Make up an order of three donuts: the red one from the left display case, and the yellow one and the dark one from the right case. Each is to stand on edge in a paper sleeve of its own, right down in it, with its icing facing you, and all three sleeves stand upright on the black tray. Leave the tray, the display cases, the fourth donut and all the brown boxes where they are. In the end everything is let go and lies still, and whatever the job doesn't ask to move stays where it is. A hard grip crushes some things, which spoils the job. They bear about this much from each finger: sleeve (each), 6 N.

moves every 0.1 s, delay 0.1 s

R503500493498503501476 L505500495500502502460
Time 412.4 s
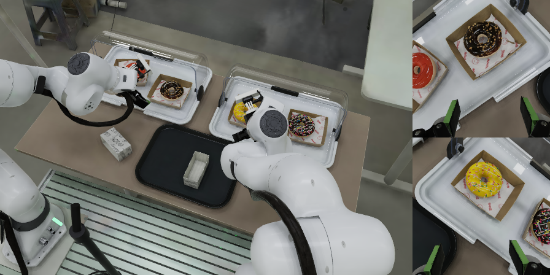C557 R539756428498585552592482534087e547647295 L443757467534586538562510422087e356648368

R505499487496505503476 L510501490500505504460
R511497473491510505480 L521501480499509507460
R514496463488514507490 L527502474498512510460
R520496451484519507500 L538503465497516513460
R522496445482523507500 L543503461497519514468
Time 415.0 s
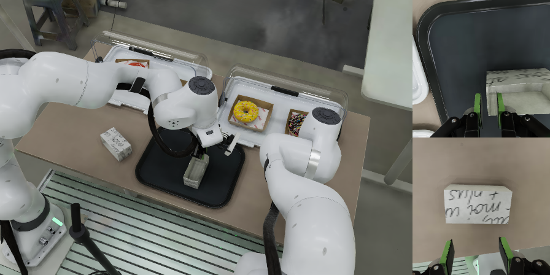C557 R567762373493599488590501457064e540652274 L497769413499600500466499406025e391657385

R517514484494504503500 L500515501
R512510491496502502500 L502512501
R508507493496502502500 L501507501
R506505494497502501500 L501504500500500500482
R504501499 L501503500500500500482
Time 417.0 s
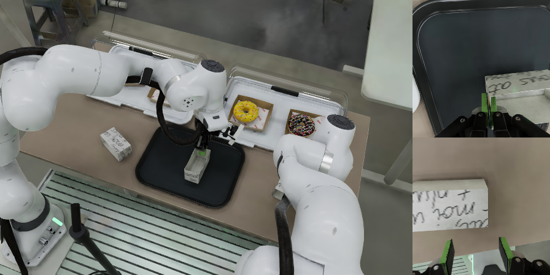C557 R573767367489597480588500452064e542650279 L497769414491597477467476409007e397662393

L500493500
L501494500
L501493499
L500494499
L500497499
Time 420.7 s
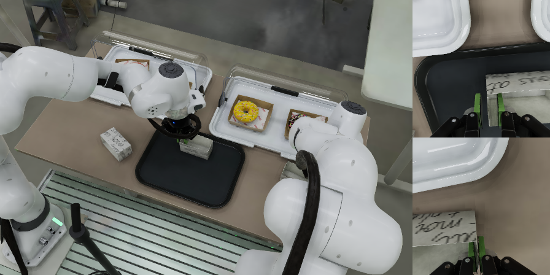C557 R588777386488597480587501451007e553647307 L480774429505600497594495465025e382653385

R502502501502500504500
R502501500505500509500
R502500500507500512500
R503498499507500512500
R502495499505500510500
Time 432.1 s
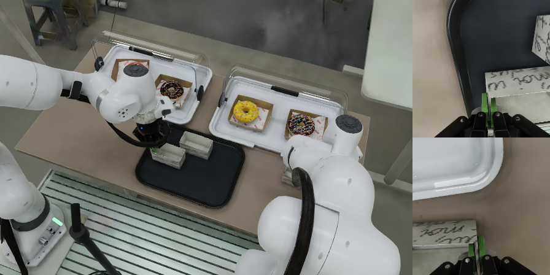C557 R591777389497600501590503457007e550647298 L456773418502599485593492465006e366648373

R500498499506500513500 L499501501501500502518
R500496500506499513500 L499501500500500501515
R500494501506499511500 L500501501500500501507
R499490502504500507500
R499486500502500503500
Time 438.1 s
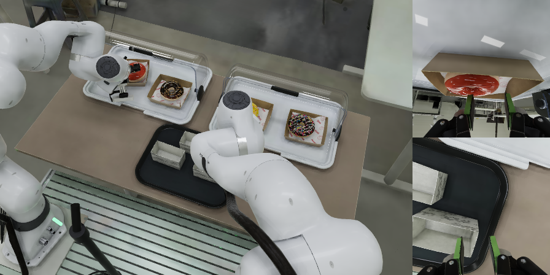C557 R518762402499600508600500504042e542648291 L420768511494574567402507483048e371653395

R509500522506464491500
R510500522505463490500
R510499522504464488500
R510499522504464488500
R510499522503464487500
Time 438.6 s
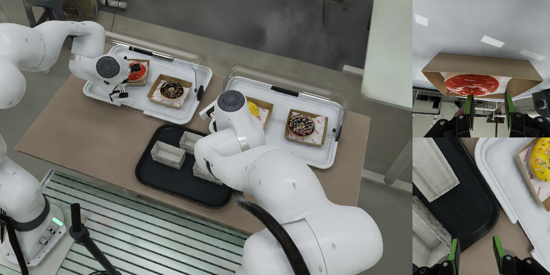C557 R523762414508598520572480567048e543647297 L420768511494574567402507483048e371653395

R511499521503465487500
R510499522502465485500
R510499522501465484500
R510499522500466483500
R510498523500466483500
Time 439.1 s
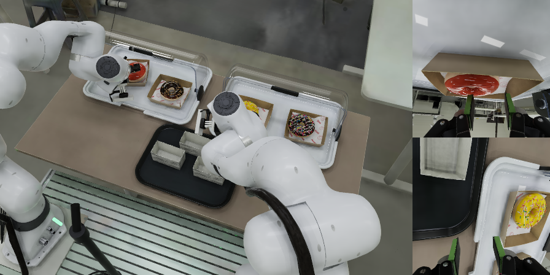C557 R528761425517593532507467594048e544647304 L420768511494574567402507483048e371653395

R510499522500466482500
R511500522500467481500
R511499523499468480500
R511499524498468480500
R513501530498474483500
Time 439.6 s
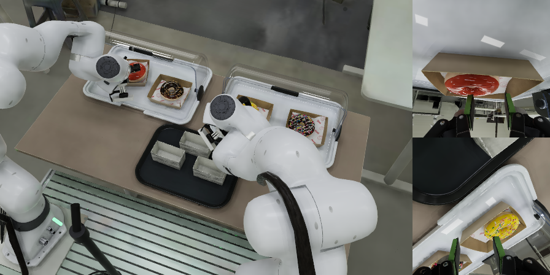C557 R533761436525587543439479577048e545648312 L420768511494574567402507483048e371653395

R515504534499480486500
R516509537500487491500
R515513537500493495500
R514515529500497497500
R511515523
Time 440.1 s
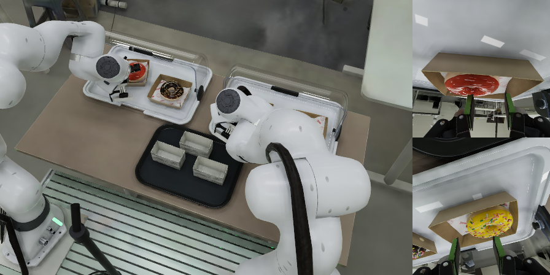C557 R540766453527583548418494557048e547652326 L420768511494574567402507483048e371653395

R506510513
R504506508
R502502504
R501500501
R501499501
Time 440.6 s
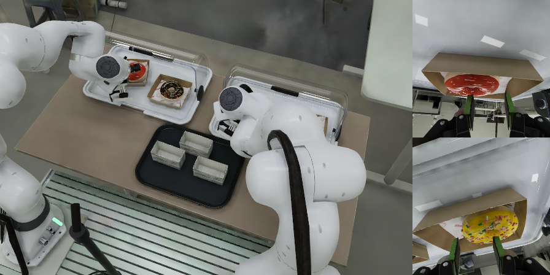C557 R542770459528583549418494557048e548655334 L420768511494574567402507483048e371653395

R501498500
R501498500
R501499500
hold
hold
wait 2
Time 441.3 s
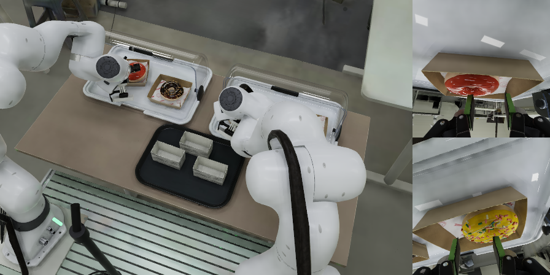C557 R543770459528583549418494557048e548655335 L420768511494574567402507483048e371653395

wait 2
R501501501
R502503502
R503508505
R504512508
R504513510
R503511509
R502509506
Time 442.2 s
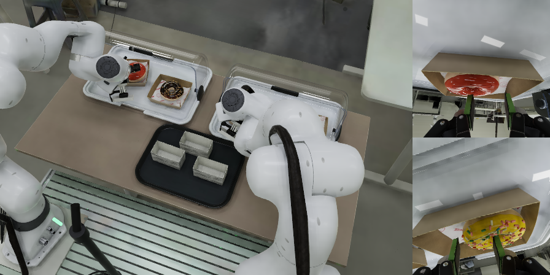C557 R545774461528583549418494557048e548657338 L420768511494574567402507483048e371653395

R501505504
R501505504
R501505504
R501508505
R501506504
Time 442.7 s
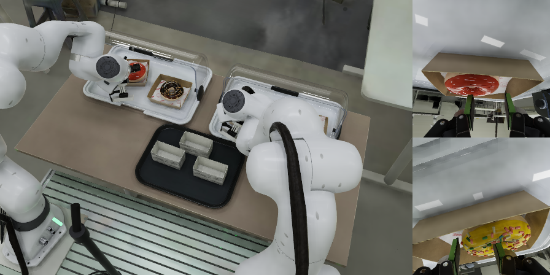C557 R545777462528583549418494557048e549658340 L420768511494574567402507483048e371653395

R500504503
R500502501500500500460
R500502501500500501460
R500502501500500500460
R500502500500500500460
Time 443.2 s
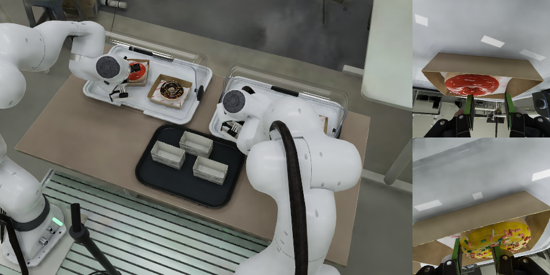C557 R546778463528582549418494557041e549659341 L420768511494574567402507483048e371653395

R500502500499500500460
R500501500499500500460
hold
hold
hold
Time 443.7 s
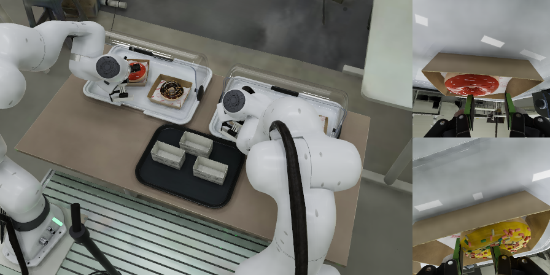C557 R546778463528583549418494557039e549659341 L420768511494574567402507483048e371653396

hold
R500499500 L500501502
R500498500 L500503504
R499492498 L500507507
R498487496 L500511509
R497478490 L500512511
R496472486 L500512512
R493471477 L500510510
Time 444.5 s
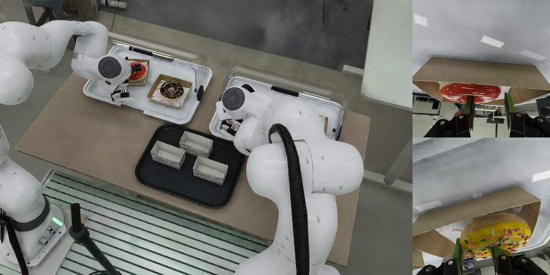C557 R545773461528583548418494557039e548657337 L419773515494574567402507483048e373655400

R490472472501501501490 L500509508
R486476469503506504490 L500506504
R483479470505510506490 L500504503
R479486477507517511490 L500502501500500500460
R479489482510523515490 L499501500499500500460
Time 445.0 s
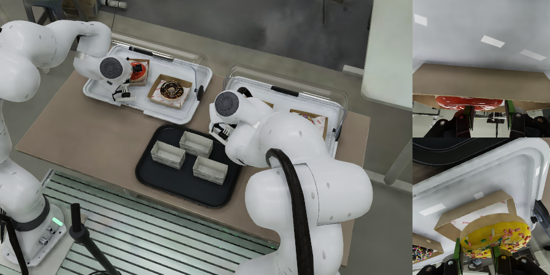C557 R536762446527583550429482568039e546650321 L420776518494574567402507483045e375657403

R479491489512526518490 L499501499499500500460
R477493491513528519490 L498501499499500500462
R477493493513529520490 L498501499500500500464
R477493493513529521490 L498501499500500500465
R477492492513529521490 L498501498500500500465
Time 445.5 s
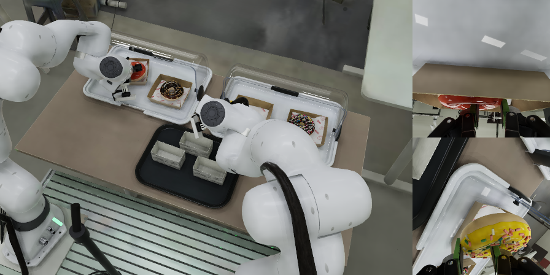C557 R524760442524581554486448584039e544649315 L420776518494574567402507484034e375657404

R477492491513529521490 L499501498499500500466
R478493492513528522490 L499501499
R478492493513528522490
R478493492512528523490
R477493492511528523490
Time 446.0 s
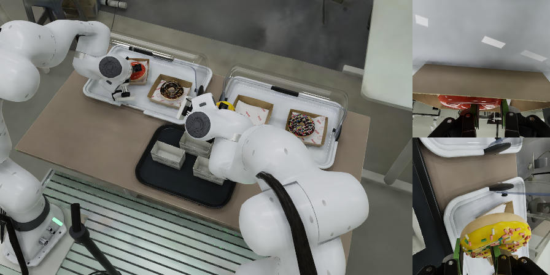C557 R512758438520579558547440565039e542648312 L419776517494574567402507484034e375657403

R477493492511528523490
R478492493512527523490
R477492493512527524490
R478492493511527524490
R478493492510527525490
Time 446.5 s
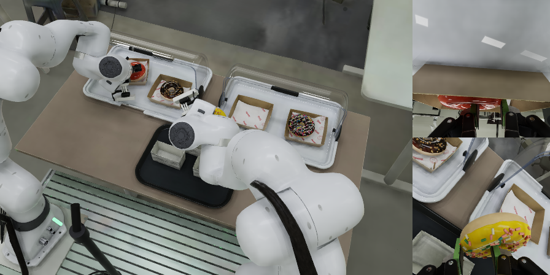C557 R500757435517576563592465517039e540648310 L419776517494574567402507484034e375657404

R477492493511526525490
R478492493511526525490
R478493493510526525490
R480493494509522522490
R483493495508519519490
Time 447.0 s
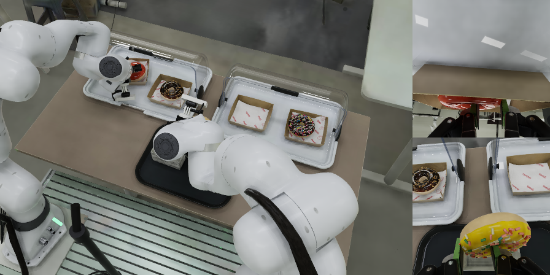C557 R487754431514572568594513467039e539648309 L419776517494574567402507484034e375657404

R489495497506513514490
R492495498504508509490
R497496499502504504490
R499497500
R500497501
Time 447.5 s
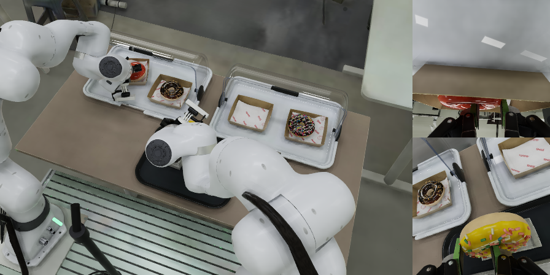C557 R483753430513571570582532452039e538648308 L419776517494574567402507484034e375657404

R500497501
R500497500
R500497500
R500497500
R501498500
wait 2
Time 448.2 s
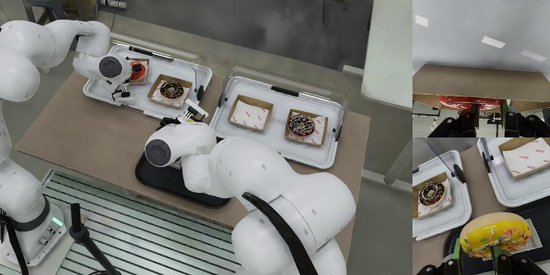C557 R483753430513570570582532452039e538648308 L419776517494574567402507484033e375657404

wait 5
R501502500
R503504500
R505510501498500501490
R506515501
R505519502
R503518501
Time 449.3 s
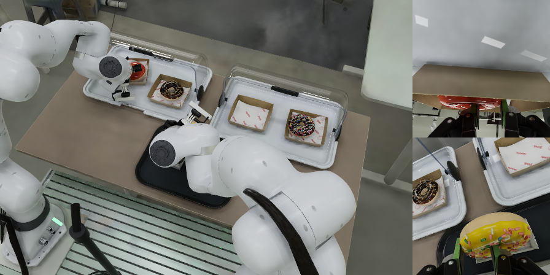C557 R485757430513572569582532452038e538648310 L419776517494574567402507484033e375657404

R501514501500501500490
R501511501
R500509501
R499508501
R500508502
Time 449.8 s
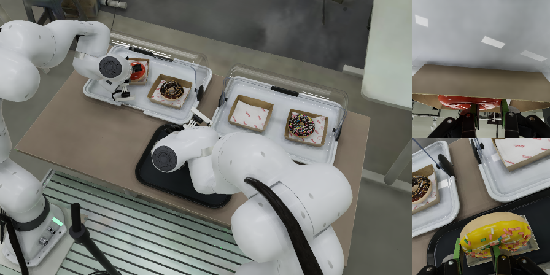C557 R486764429513572568581532451038e538649314 L419776517494574567402507484033e375657404

R499505502
R499504502
R499504502
R500503501500500500514
R499502501500500500510
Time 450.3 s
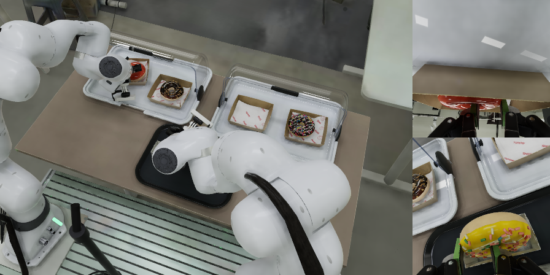C557 R486766429513572568581532451038e538650316 L419776517494574567402507484033e375657404

R499500501500500500510
R499500500
R500500500
hold
hold
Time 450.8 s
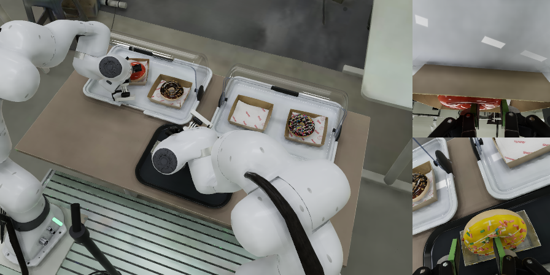C557 R486766429513572568581532451048e538650317 L419776517494574567402507484033e375657404

hold
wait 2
R500498499 L500498500
R499496497 L500497500
R498490492 L499492498
R498487486 L498486496
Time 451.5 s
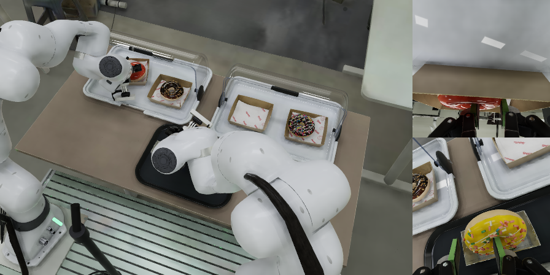C557 R486764429513572568581532451048e538649313 L419776517494575566402507483033e374656402

R500481481499498498500 L497478492
R502479478498496496500 L497473489
R512482482496492491500 L493473480
R521487486494488486500 L490473473
R533496495491483481500 L489475465501498498490
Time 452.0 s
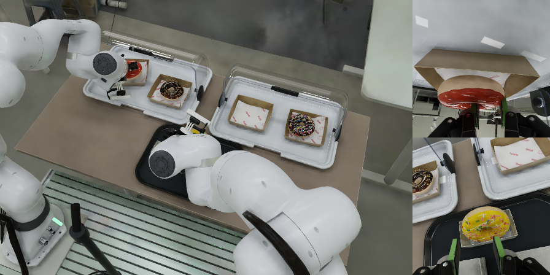C557 R490756420516573566590517460048e539648299 L416766509494575566402507483033e368652392

R538499500490478477500 L491478461501497496490
R542503503488476476500 L501484458501492490490
R542503503488475476500 L508486459500487484490
R542502503487475476500 L519489461500482479490
R543502503487475476500 L525491463499478474490
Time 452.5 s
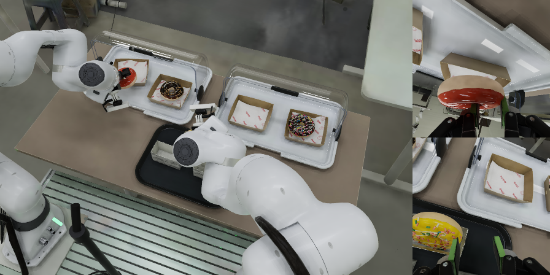C557 R510756421522577560596473500048e543647295 L416759490498576565409525468033e359648376

R542502503486475477500 L530492463498476473490
R542502503486475477500 L530492463498475472490
R542502503485474478500 L529491463497475472490
R543502504485474478500 L529492463497475472490
R543503504484474480500 L529492463495475473490
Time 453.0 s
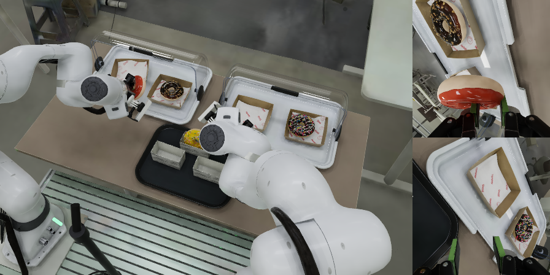C557 R533758423531580551563443552048e547647296 L431757470507578562455558432033e354648365

R542504504483474480500 L530492463495475473490
R542503505483473481500 L530491463494475473490
R542503506483473481500 L530492463494475474490
R542503505482473481500 L530492462492475474490
R543503506481474482500 L530492462492475474490
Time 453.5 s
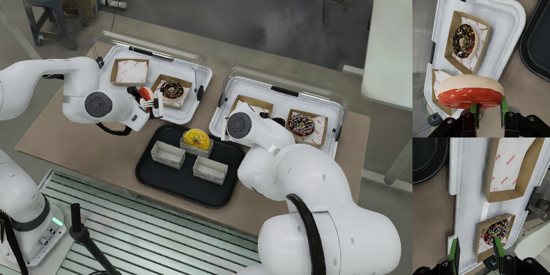C557 R559759425539582542498455589048e551647300 L448756448518580558529552419033e352649357

R542503507481474483500 L529491463491474474490
R542504508482474485500 L530492463490475474490
R538506516485479488500 L531492463489475475490
R535507524488484490500 L531492463489475475490
R528513530493490494500 L531491462488474476490
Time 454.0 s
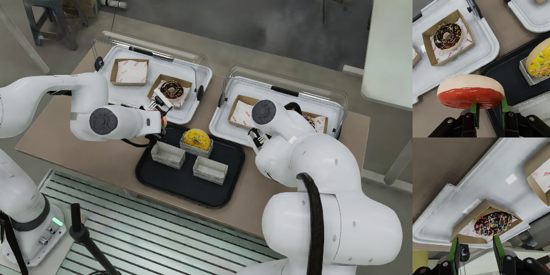C557 R580761431545583534452490587048e553648309 L463754428529580553580510441033e353650351

R523516530496495497500 L530491463488475476490
R518517523499497499500 L526492469489478479490
R514515517 L523493473491481482490
R508512509 L516493483494487487490
R507507506 L512493488496492492490
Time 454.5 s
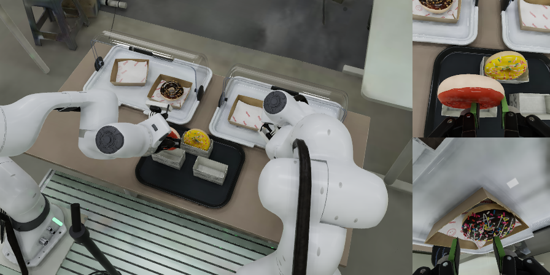C557 R589769441545583533448494585048e553651324 L476752413537579549593472476033e355651346

R502503503 L506495496498496496490
R501501501 L504495498
L503496500
L503495500
L503495500
L503495500
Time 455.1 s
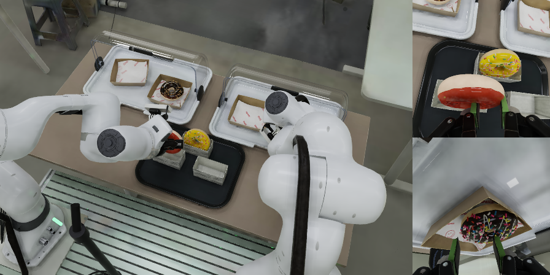C557 R589770442545583533448494585048e553652326 L477752412537579549593468481033e356651345

L501497500
hold
hold
hold
hold
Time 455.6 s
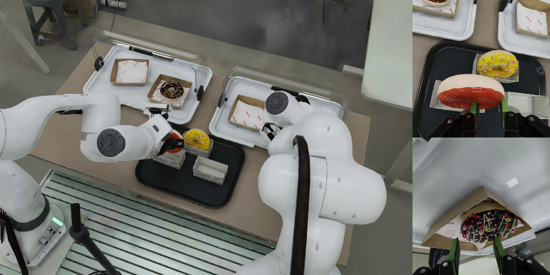C557 R589770442545582534448494585048e553652326 L477751412538578549593468480033e356651345

hold
R501502501 L498502500501501499490
R503504501 L496504500502502498490
R506508503 L494511500504504497490
R508511505 L493515500505504498490
R508512506 L494518500503502498490
R507511505 L497515501
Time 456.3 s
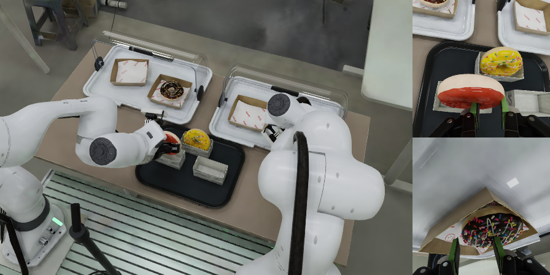C557 R592774443545583534448494585048e553653329 L474755411542575551591467474033e357653340

R505508505 L499513501501501499490
R504507504 L500511501
R503506503 L500509501
R503504502 L500508501
R502504502 L500507500
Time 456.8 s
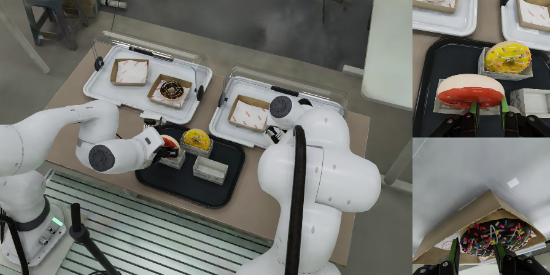C557 R594777444545583534448494585048e553655333 L474761412543574552590466473033e363655336

R501503502 L500505500
R501503502 L500504500
R501503502 L501505500e505500502
R501502501500500500460 L501503500500500500515e504499503
R501501501500500500460 L502500500500500500515
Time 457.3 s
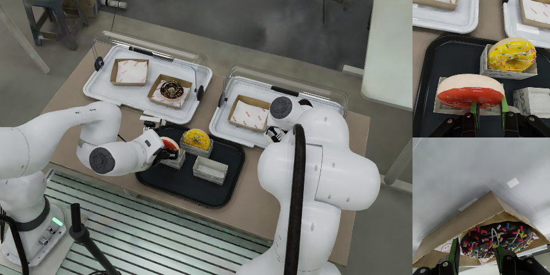C557 R594778445545582534448494585047e554655334 L473764412543574552590466473033e365655335

R501500500499500500460 L501499500499500500515
R501501499499501500460 L499500499499500500509
R500501499499501500461
R500501499500500500462
R500501499500500500462
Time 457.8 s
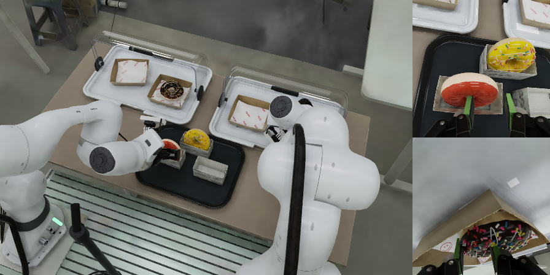C557 R594778445546582534448494585038e554655334 L473764412543574552590466473048e365655336

R500501499500500500463
hold
hold
R500499499 L499498498
R500497499 L498496497
R499492498 L494490493
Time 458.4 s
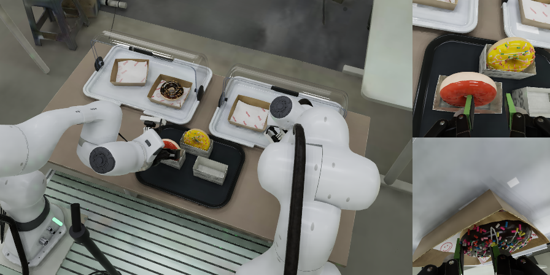C557 R594778445546582534448494585037e554654333 L473763411543574552590466473048e361655337

R498487496 L490485490
R497479492 L482478489499500501500
R496475488 L475474490498500502500
R492473479 L464475502494500505500
R488473474 L458478512491500508500
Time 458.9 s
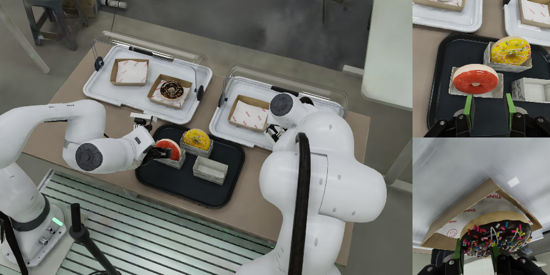C557 R593770440546582533448494585037e554652325 L465754407541576550591468474048e344654341

R481476470504505503490 L450482526487501510500
R476480471507509506490 L448484532485501511500
R468487476512515510490 L451487533486500511500
R464489481515520513490 L459488529488500510500
R459492486518524515490 L474491519492500506500
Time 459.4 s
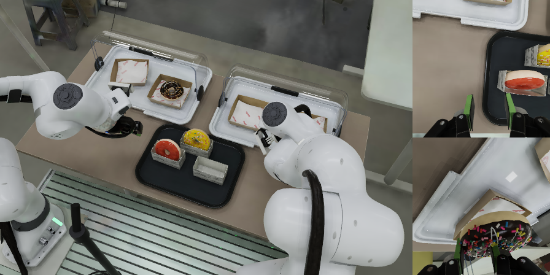C557 R579761426542583537471474592037e553647304 L438746422523593528597482481048e319659353

R458493488519526517490 L482494513495501503500
R457494490520526518490 L493497505
R458493490520527519490 L498497502
R458493490519527519490 L501497501
R458493490518526520490
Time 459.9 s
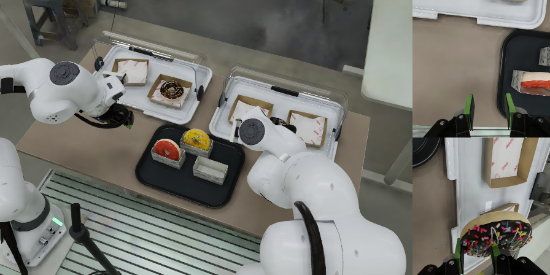C557 R558759420535582546525445580037e550647293 L433745425521595524597484480048e317660354

R458494490517526521490
R458494489517525522490
R457493490516526522490
R457493490516525523490
R458493490515525524490
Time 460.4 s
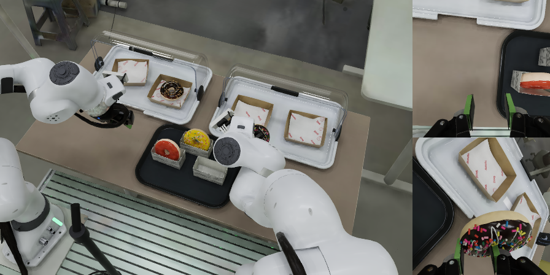C557 R535757415527579555578449536037e545649284 L433744425521595524597484481048e317660354

R458493489515525525490
R458493489514525525490
R456493490514524525490
R457494490513524526490
R457493490512523527490
